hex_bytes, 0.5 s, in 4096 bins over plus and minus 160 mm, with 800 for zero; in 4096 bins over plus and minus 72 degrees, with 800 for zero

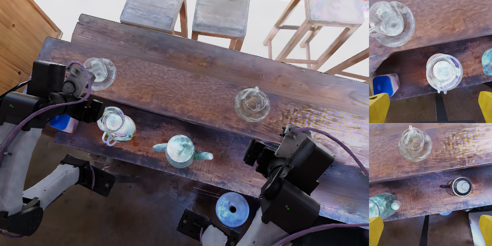R 230 656 70, 21 87 44, 92 -2 -39, 94. L -296 739 240, 16 92 36, 91 0 -42, 90. Camera 1121, 0 97 23, 100 0 0

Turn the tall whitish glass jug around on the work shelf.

80080080080080080000037A8FEB947E37C981E4C1
